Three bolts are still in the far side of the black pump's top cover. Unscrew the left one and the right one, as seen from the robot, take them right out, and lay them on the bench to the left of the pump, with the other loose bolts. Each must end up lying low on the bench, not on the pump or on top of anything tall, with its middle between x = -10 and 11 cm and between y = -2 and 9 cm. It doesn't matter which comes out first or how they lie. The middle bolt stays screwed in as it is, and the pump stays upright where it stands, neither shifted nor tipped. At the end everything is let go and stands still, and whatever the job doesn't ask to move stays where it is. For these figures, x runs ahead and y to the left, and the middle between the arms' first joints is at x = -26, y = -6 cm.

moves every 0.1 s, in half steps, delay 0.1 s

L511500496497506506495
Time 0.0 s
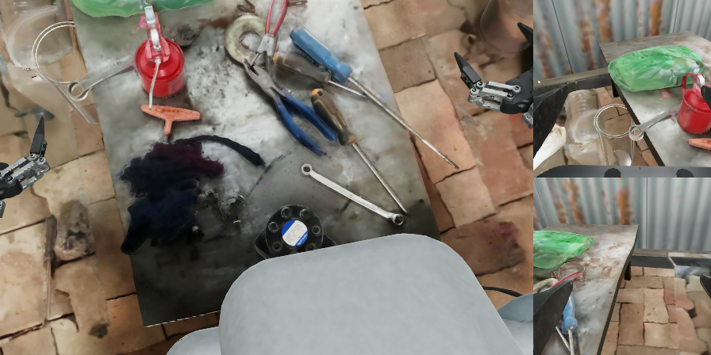C575 R572711361457525587590501544102e613722211 L410708331508524597600501492102e430723178

L523500494496512512495
L549498483492528525490e432430467
L573500475487542534492e406402465
L592502466485554544488
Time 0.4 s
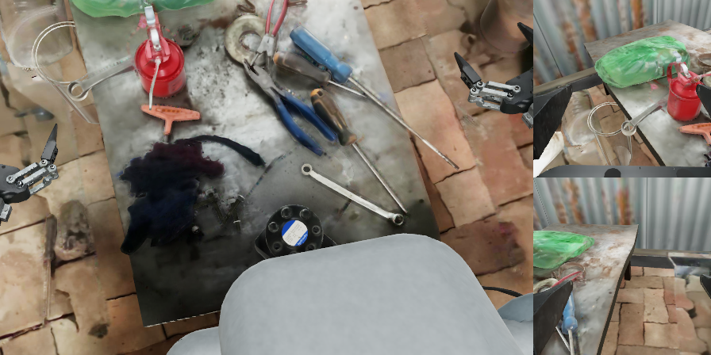C575 R572711361457525587590501544102e613722211 L420708328522532592595515472092e419714176

L603502462486562548491
L603502462488564549488
L601502463492566549492
L599502463495568548488e403414564
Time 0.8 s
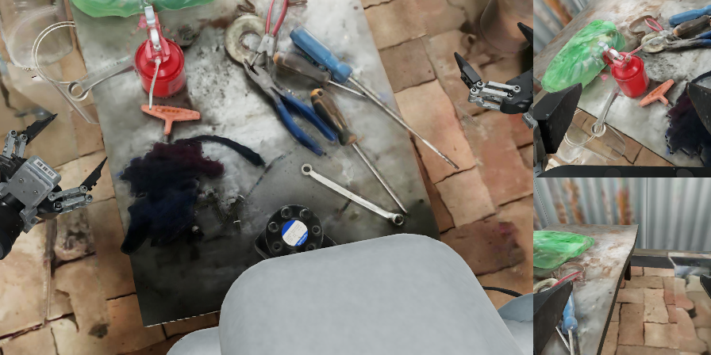C575 R572711361457525587590501544102e613722211 L442709320547551572561540432079e399695181

L597502463497568546491e406410582
L593504464499568544488
L593506464501570543492
L586506465504572541488
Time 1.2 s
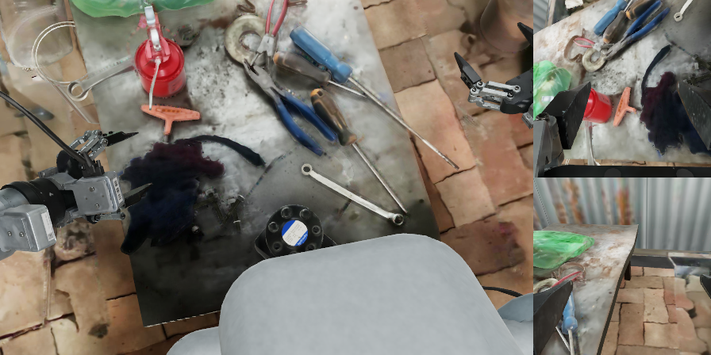C575 R572711361457525587590501544102e613722211 L462710313557569544506551414066e382675201

L585510465504572541491
L578512470506572539488
L575510471506572537492
L570510477509572536488
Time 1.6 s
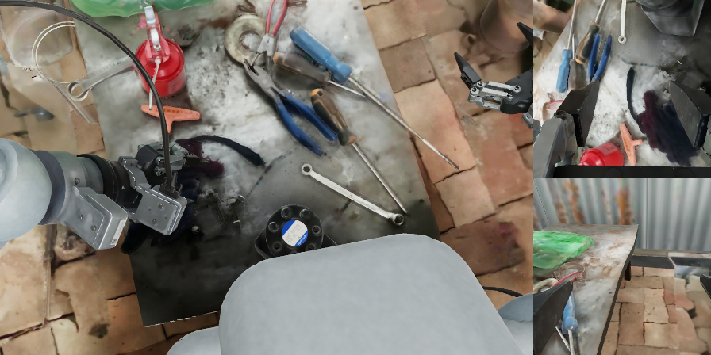C575 R572711361457525587590501544102e613722211 L479712305551584517447547429053e376649231

L570510481511574534492
L564514482511574532488
L561514483513574532491
L559514487513574530488
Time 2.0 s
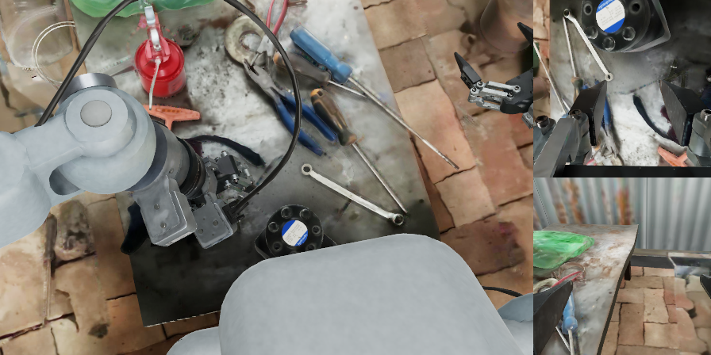C575 R572711361457525587590501544102e613722211 L493715300534594500409533473040e389626261

L554516488514576528492
L550518494514574528488
L545518495512574528491e617458591
L536518500510568524494
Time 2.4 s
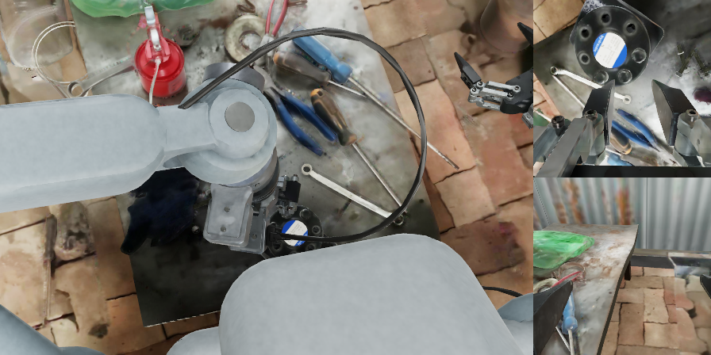C575 R572711361457525587590501544102e613722211 L503719298511599497405512530027e409614283

L530516505511560520500
L520512503506540513500
L514506502503524507500
L506502503502510502500
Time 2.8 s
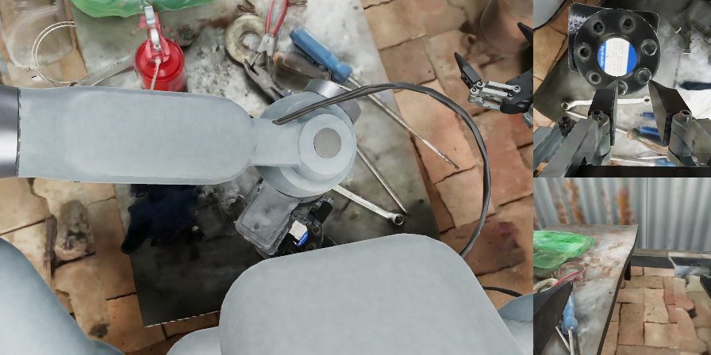C575 R572711361457525587590501544102e613722211 L507722298500600500419500558025e423612292

Le499512508
Le497512508
hold
hold
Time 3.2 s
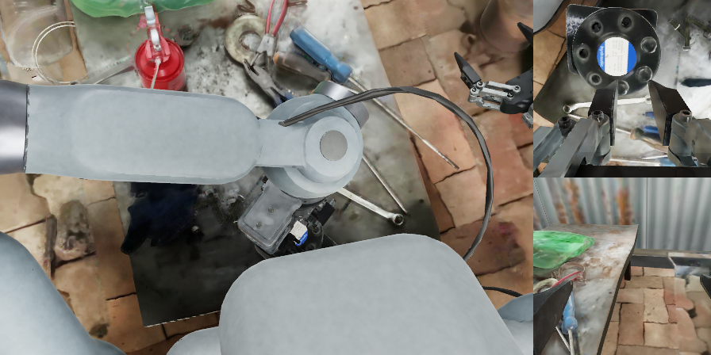C575 R572711361457525587590501544102e613722211 L507722298500600500420500559025e424613294

hold
L508504503
L515510506
L521514505
L523518506
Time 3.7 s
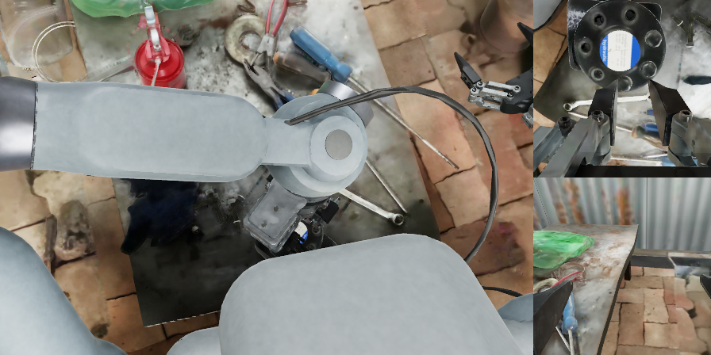C575 R572711361457525587590501544102e613722211 L510723299500600500419500559025e425615296

L514516504e508532526
L502512500e497534520
L502514498
L502516498
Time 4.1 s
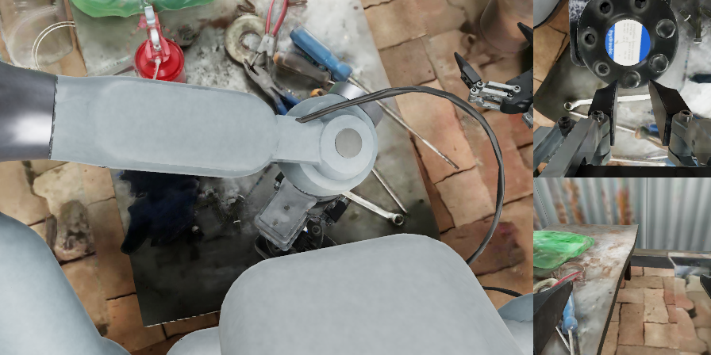C575 R572711361457525587590501544102e613722211 L511726300500600500419500559025e427619299

L501514496
L499512496
L498508498e499514508
L497506495e497512506
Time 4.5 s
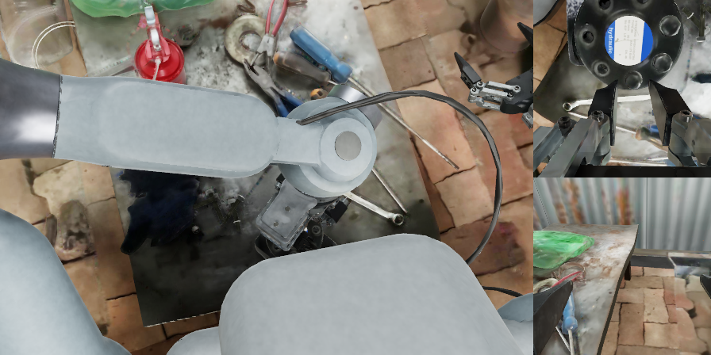C575 R572711361457525587590501544102e613722211 L511728300500600500419500559025e427620300

hold
hold
hold
L500500498500500500475
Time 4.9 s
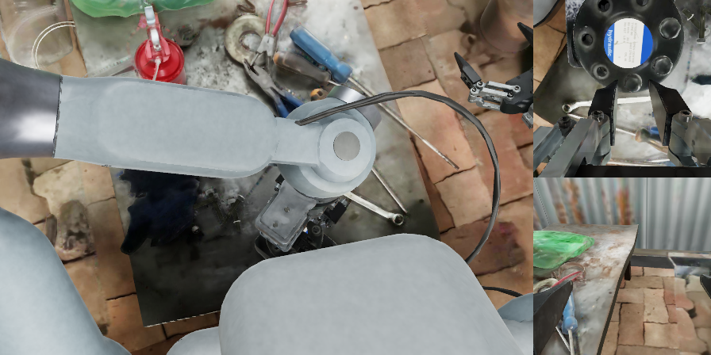C575 R572711361457525587590501544102e613722211 L511728300500600500419500559025e427621301

L500500498500498500475
L500500500500498500485
L500500500500496500488
L500500500500486500488
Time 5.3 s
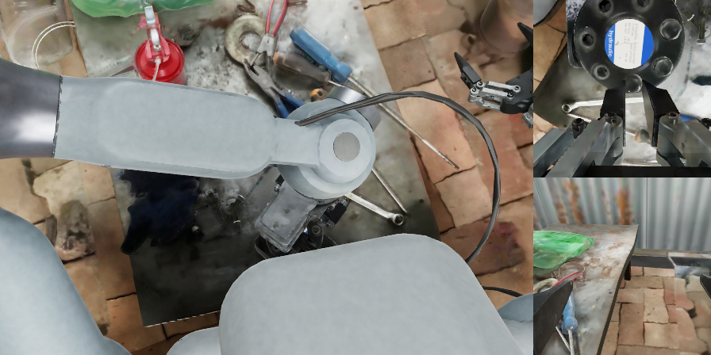C575 R572711361457525587590501544102e613722211 L511728300500600500418500558014e427621301

L500500500500476500488
L500500500500462500490
L500500500500452502490
L500500500500450502490
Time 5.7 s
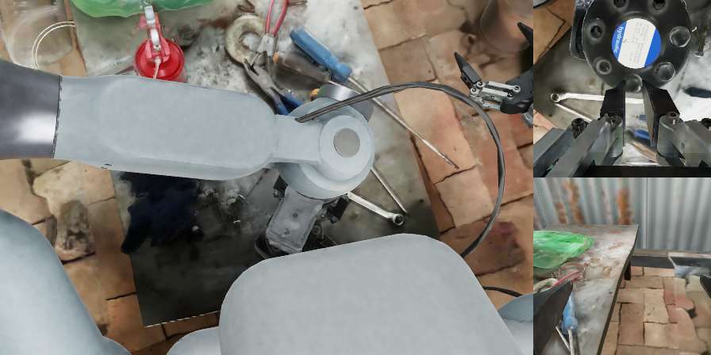C575 R572711361457525587590501544102e613722211 L511728300500600500406500535014e427620300

L500500500500450500490
L500500500500450500490
L498500500500452500490
L498500500500452500490
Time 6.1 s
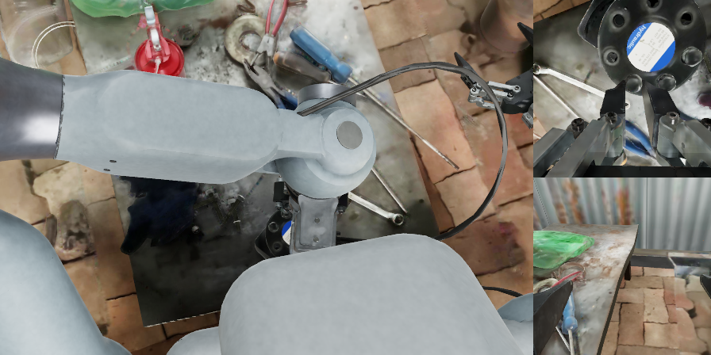C575 R572711361457525587590501544102e613722211 L511728300500600500400500498014e428618299

L500500500500450500490
L498500500500450500490
L498500500500450500490
L498500500500450502490
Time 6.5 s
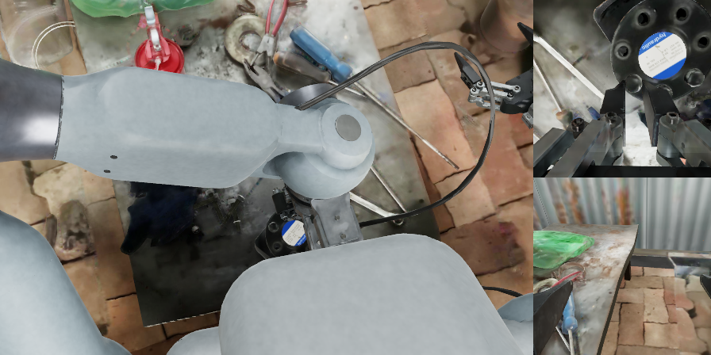C575 R572711361457525587590501544102e613722211 L511728300500600500408500462014e428617299

L498500500500450502490
L500500500500450500490
L500502500500450500490
L498496500500458500490e510476489
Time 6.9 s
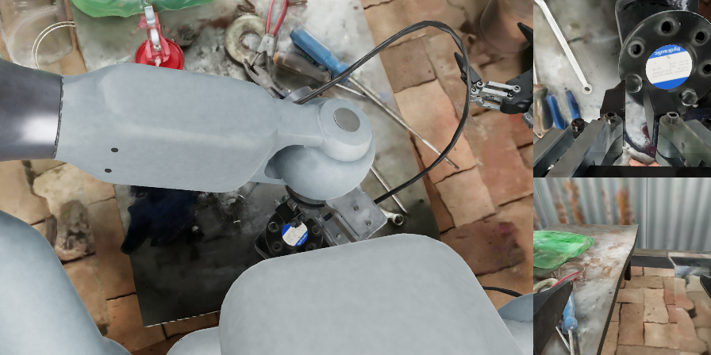C575 R572711361457525587590501544102e613722211 L511728300500600500430500428014e429615298

L498492500500464500490e530428464
L498494500502482502490
L498496500
hold
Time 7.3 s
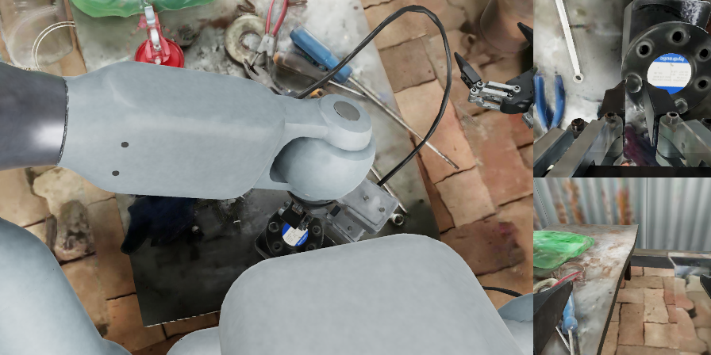C575 R572711361457525587590501544102e613722211 L511727300499600500439500421014e431609295

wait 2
L498488500
L498474500
L500440502500496500490e504440446
L503412507500494498490e506420424
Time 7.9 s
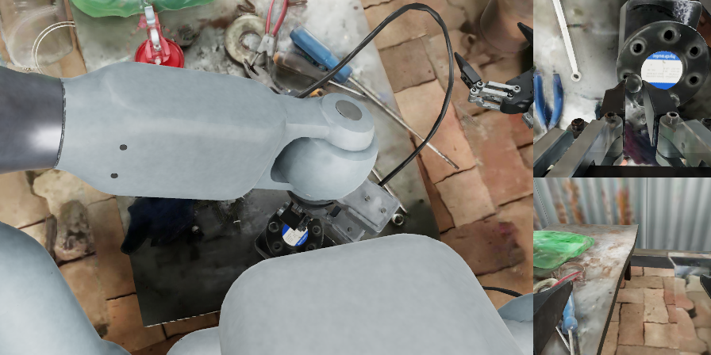C575 R572711361457525587590501544102e613722211 L511722298499600498439498420014e428607289

L465414507494480485490
L431428491485466469490
L405472475478462458490e316554372
L402504466477464452490e320590354
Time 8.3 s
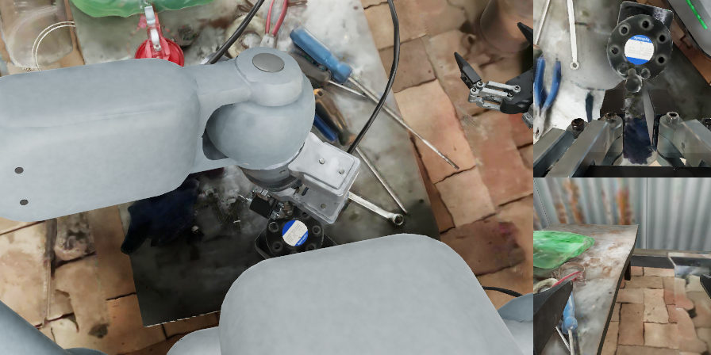C575 R572711361457525587590501544102e613722211 L500707297520598491455501411014e407608268

L408528467478460450490
L426534470480458448490
L446542471484458449490
L459546475490456448490
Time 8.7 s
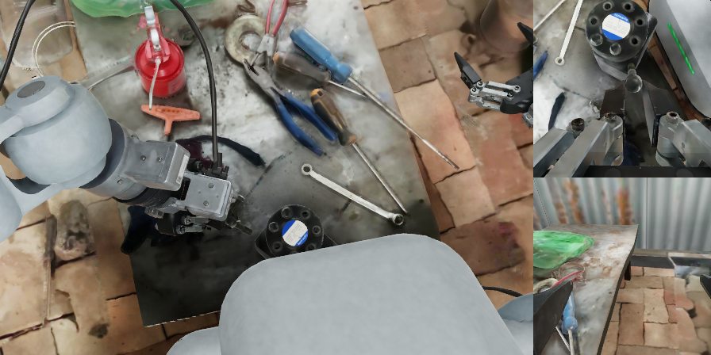C575 R572711361457525587590501544102e613722211 L483713293557582492484501401014e381639234

L471552477494454448490
L480552483498454447490
L486560484502456446490
L486568488506454446490
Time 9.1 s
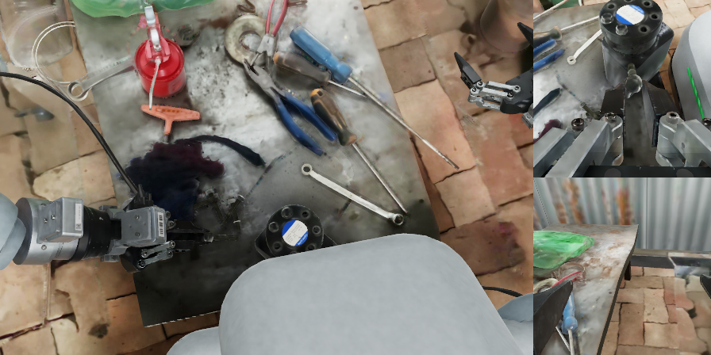C575 R572711361457525587590501544102e613722211 L478724290582555515516503401014e385681196

L485590490508462447490
L487608492510468447490
L489616494507482459490
L495614495503496470490
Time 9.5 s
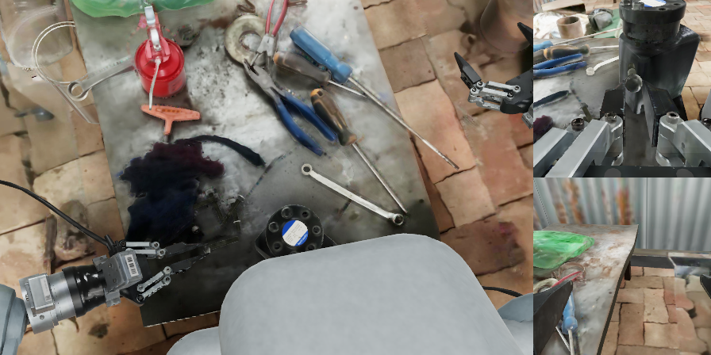C575 R572711361457525587590501544102e613722211 L476743288591521536537502407014e406700176

L496596501503502482490
L496586501500502490490
L496566501
L498554502498502498490
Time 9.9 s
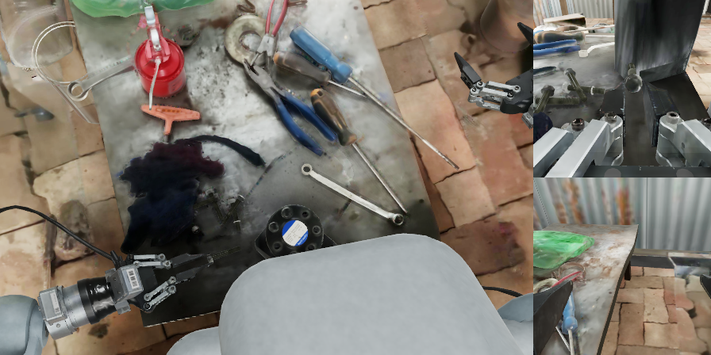C575 R572711361457525587590501544102e613722211 L476759288593512535535501406014e408710180

L498536500e491510519
L498524500e488500512
L498514500498500500514
L500506500500498500512
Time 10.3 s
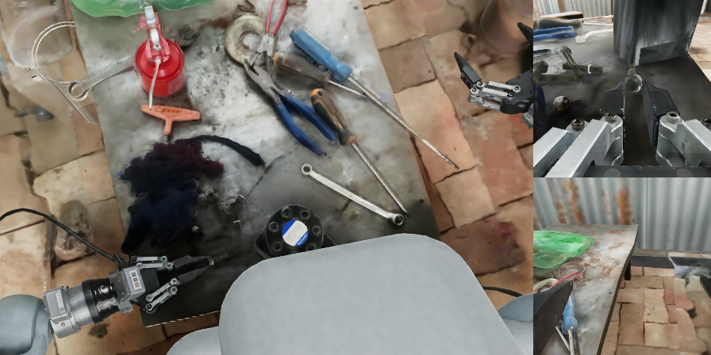C575 R572711361457525587590501544102e613722211 L476764288593511534534500406015e408712183

L498502500500498500510
hold
hold
hold
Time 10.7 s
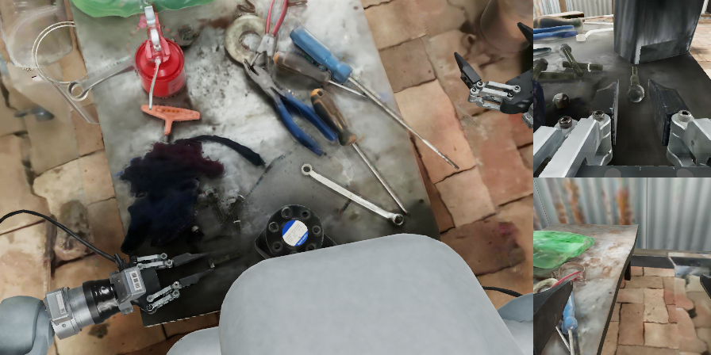C575 R572711361457525587590501544102e613722211 L476764288593511535535500406024e408711183

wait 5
L500488500
L500476500
L498442502503504507500
L495416503506508513500
L493388505515518531500e437416504
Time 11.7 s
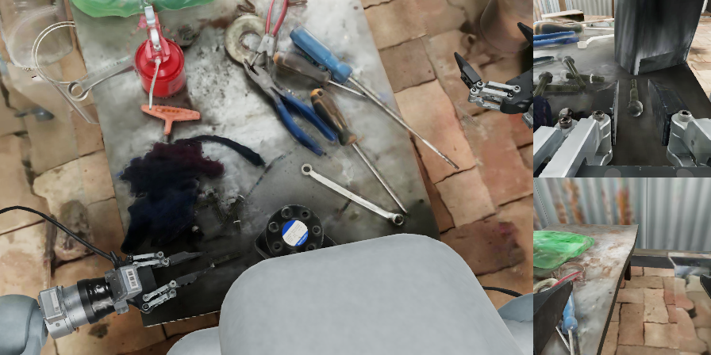C575 R572711361457525587590501544102e613722211 L474754288593515533533502406024e403704182

L491378503521526546500e431404513
L501382504534534556500
L512400502539540561500
L520416501541544559500
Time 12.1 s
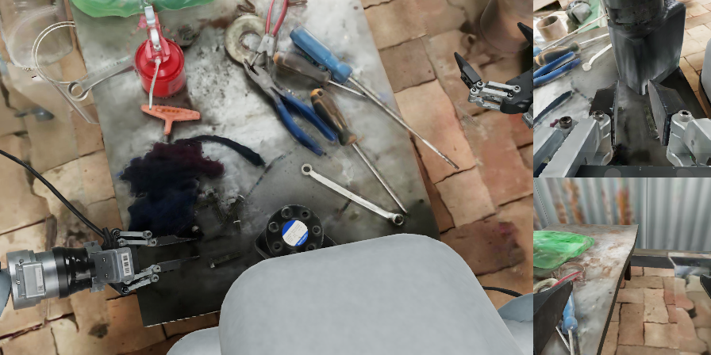C575 R572711361457525587590501544102e613722211 L473734289587545519506528404024e390689188

L524426502544548557500
L530440503542552555500
L532448503540556553500
L532460501535560550500
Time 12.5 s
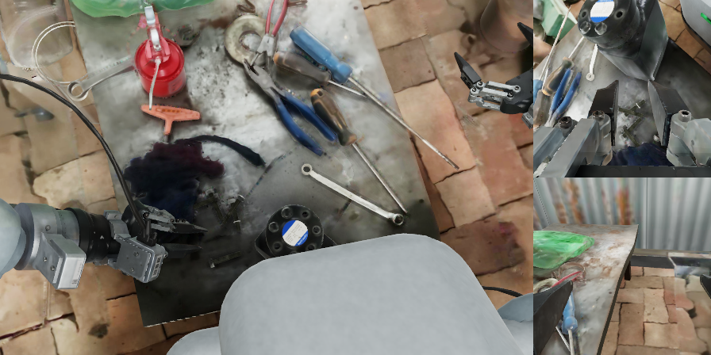C575 R572711361457525587590501544102e613722211 L478721290568573508458547422024e380668209

L534468501531562547500
L534478501530566543500e531298651
L536482504526570541500e559330641
L538488506522570538500
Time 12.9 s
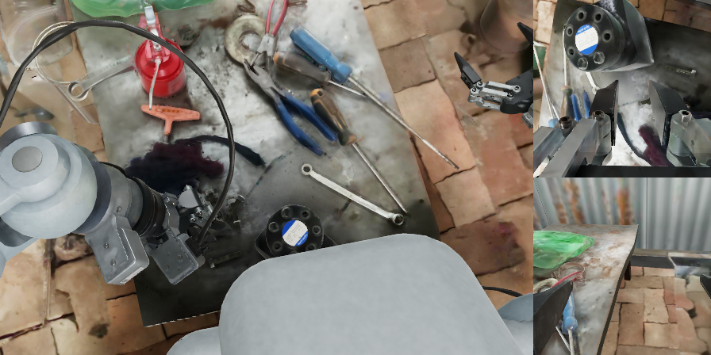C575 R572711361457525587590501544102e613722211 L485716290543590498416539463024e382630240

L539492512523572536500
L539498512519572531500
L539500512516570527500
L537506512512562524500
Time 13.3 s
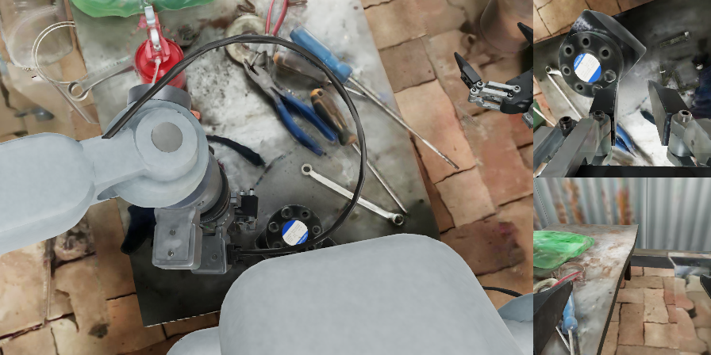C575 R572711361457525587590501544102e613722211 L492715292518598496403519516024e400609264

L537510510511558522500
L533516509509552518500e571496578
L531522507508546515500e562508572
L522536501504530511500
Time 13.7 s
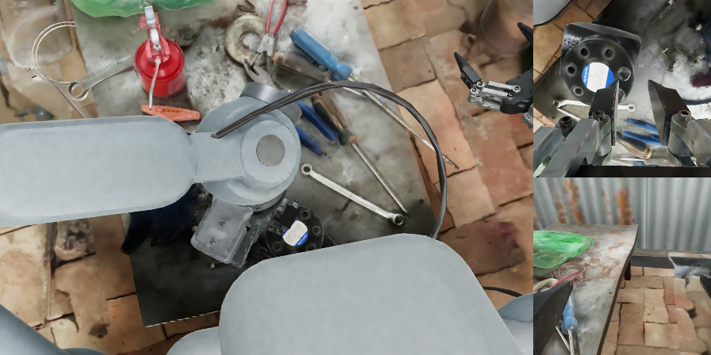C575 R572711361457525587590501544102e613722211 L498718295503600500415503552024e415605279

L514546500503518507500
L505544497499510504500
L499538494
L499526496e497526522
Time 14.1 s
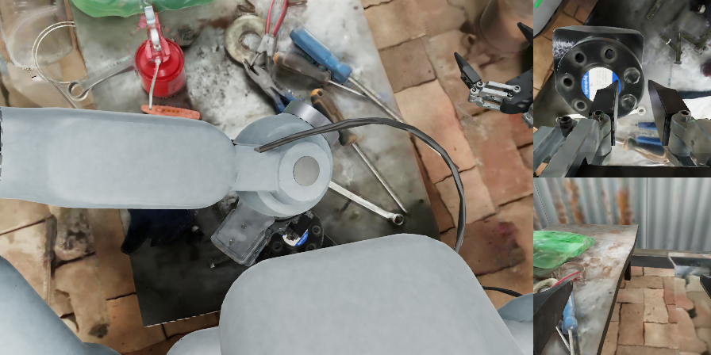C575 R572711361457525587590501544102e613722211 L500726295500600501420499559024e421608288

L499518494e494522515
L501508496
L498502498
hold
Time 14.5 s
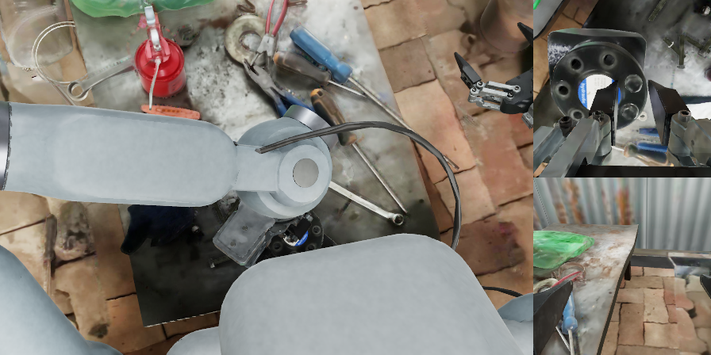C575 R572711361457525587590501544102e613722211 L500728295500600500419499559024e421611290

hold
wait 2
L498500498500498500476
L500500498500498500476
L500500500500498500485
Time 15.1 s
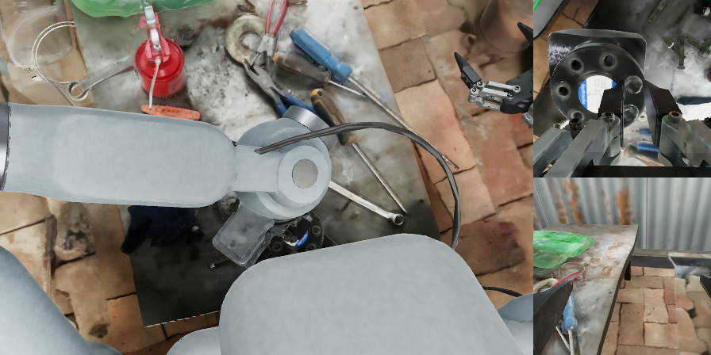C575 R572711361457525587590501544102e613722211 L500728295500600500419499559014e421611290

L500500500500496500488
L500500500500484500488
L500500500500476500488
L500500500500464500490e500498498
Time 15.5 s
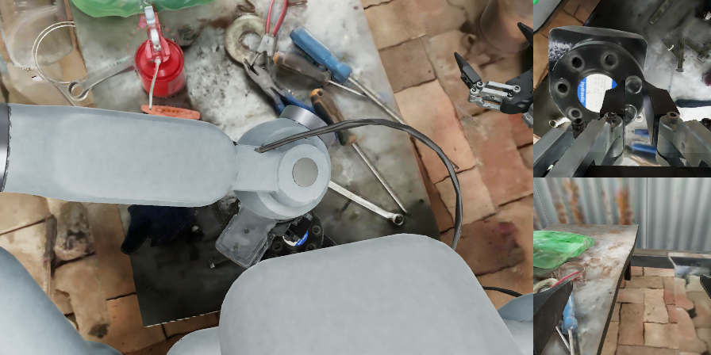C575 R572711361457525587590501544102e613722211 L500728295500600500412500547014e421610290

L500500500500452500490e500498498
L500500500500450500490
L500500500500450500490
L500500500500450500490
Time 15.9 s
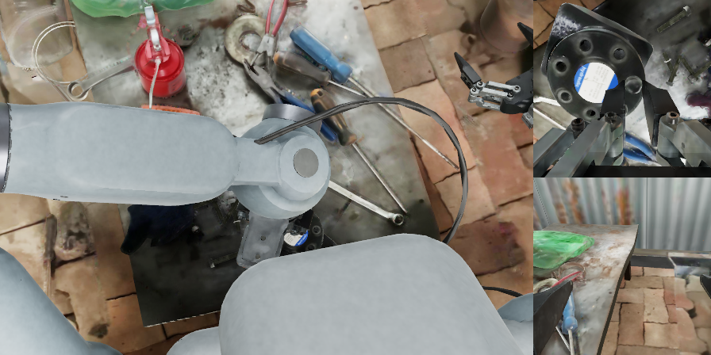C575 R572711361457525587590501544102e613722211 L500728295500600500401500517014e422609289

L500500500500450500490
L500500500500450500490
L500500500500450500490
L498500500500450500490e495508505
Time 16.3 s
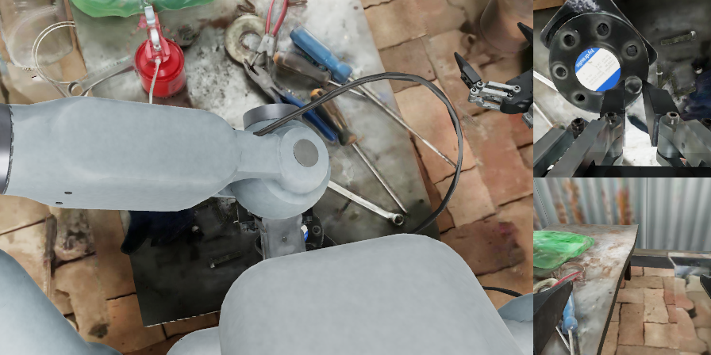C575 R572711361457525587590501544102e613722211 L500728295500600500402500479014e422608288

L498500500500452500490e495512507
L500502500500452500490
L500502500500450502490
L498500500500450502490
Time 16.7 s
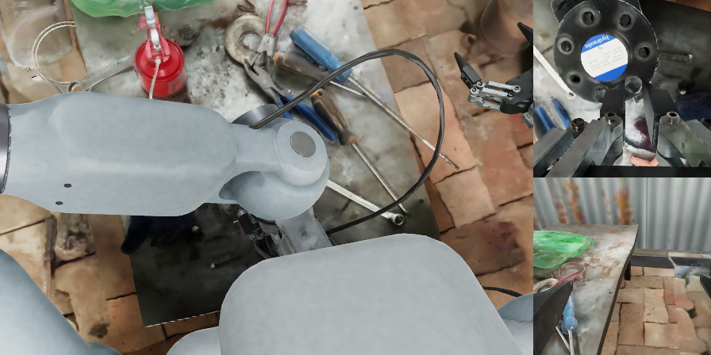C575 R572711361457525587590501544102e613722211 L500728295499600500416500446014e421609289

L498502500500450500490
L498496500500456500490
L498492500500464500490e515468480
L500494500500482500490e520464479
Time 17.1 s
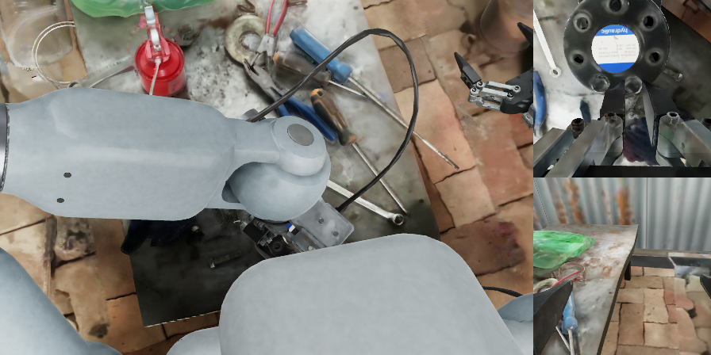C575 R572711361457525587590501544102e613722211 L500727295500600500438500421014e422609289

hold
hold
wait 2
L498488500
L498474500
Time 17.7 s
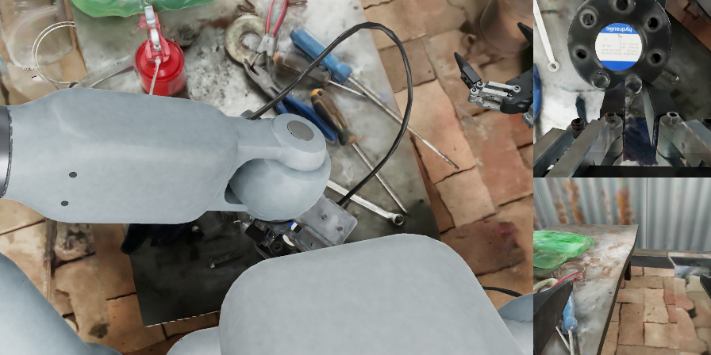C575 R572711361457525587590501544102e613722211 L500727295499600500439499421014e423604284

L502442502500496500490e509444443
L503416507e511428419
L479416507496482487490
L461426492486468473490
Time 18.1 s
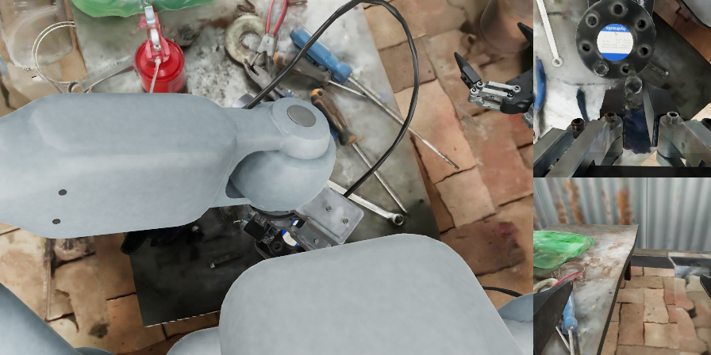C575 R572711361457525587590501544102e613722211 L499712294503600497443499418014e417600272

L445466477478464460490e356556386
L440498470477466452490e349594377
L437524466478466450490
L447534465478468448490
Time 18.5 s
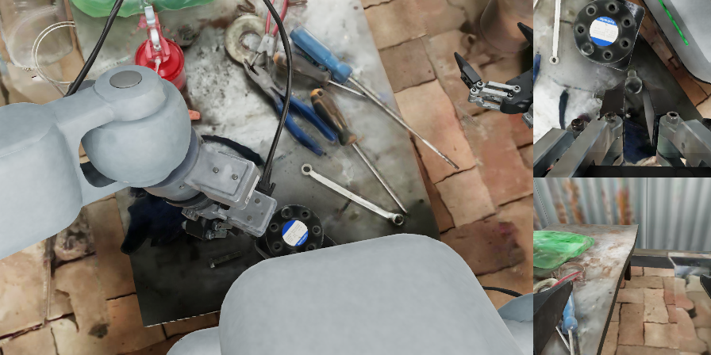C575 R572711361457525587590501544102e613722211 L487709290537592488465502406014e391618247

L457544465480468444490
L464550470484466445490
L472556471489464444490
L477558476491464442490
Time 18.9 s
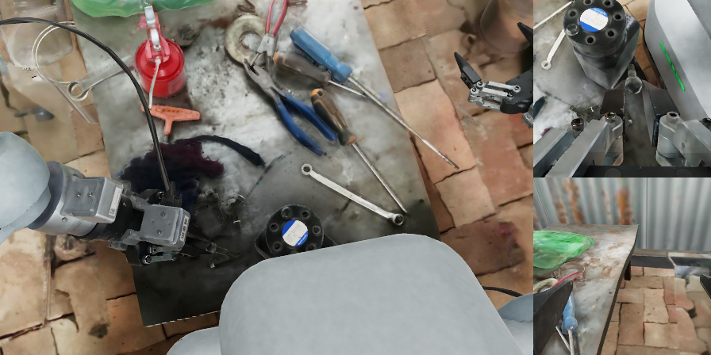C575 R572711361457525587590501544102e613722211 L478720284575566495491502400014e382666210

L482564483495462441490
L480574487499460443490
L480590489502460448490e596546379
L481606489502462452490e569516422
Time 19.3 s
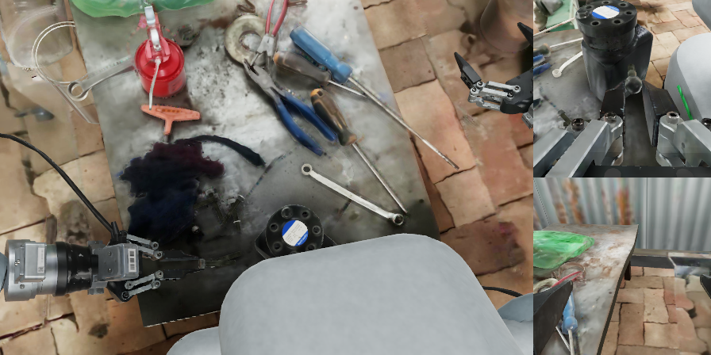C575 R572711361457525587590501544102e613722211 L474735282593530519518504402014e398697182

L488612488500470464490
L493608493500476472490
L496588499501484482490e519536505
L496580499500490490490e504526515
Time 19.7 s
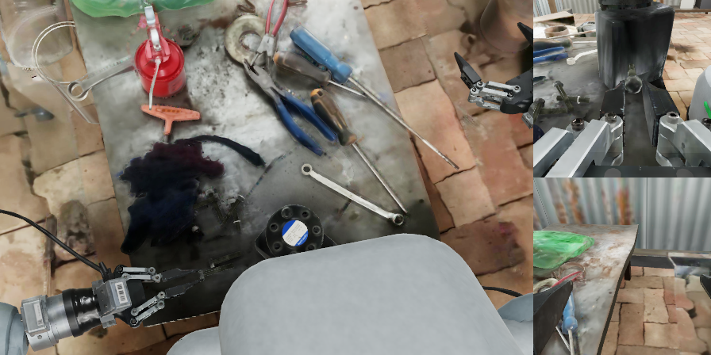C575 R572711361457525587590501544102e613722211 L474753281594513532532501405014e407702176

L496562499499496496490
L498552500
L500532500
L500520500
